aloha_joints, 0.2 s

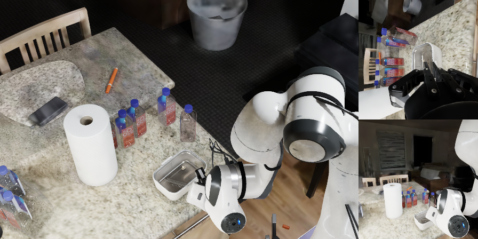R joints 41 13 -11 -154 -117 132 63, 441 97 112, 76 -35 -55, -60 -4 -80, 11. Camera -168 702 1365, 51 -43 -75, -64 -77 0
[0.720, 0.233, -0.193, -2.690, -2.045, 2.299, 1.095, 0.13]

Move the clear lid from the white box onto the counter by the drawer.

[0.719, 0.194, -0.198, -2.703, -2.030, 2.305, 1.062, 0.00]
